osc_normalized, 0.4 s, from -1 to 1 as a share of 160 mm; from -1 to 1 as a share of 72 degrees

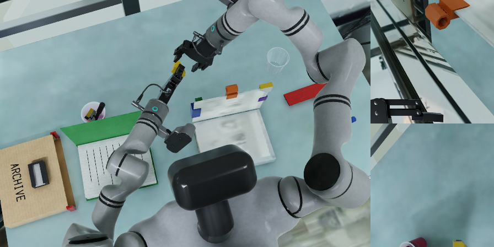R 417 -88 295, 19 45 -87, -51 -71 -47, 50. L 422 -66 253, 73 -63 -27, 6 46 -89, 13. Camera -68 83 1194, 34 -12 -93, -32 -95 0

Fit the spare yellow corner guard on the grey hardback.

[-0.086, -0.169, 0.021, -0.043, 0.003, 0.056, -0.57, -0.158, -0.023, -0.043, 0.007, 0.395, 0.096, 1.00]
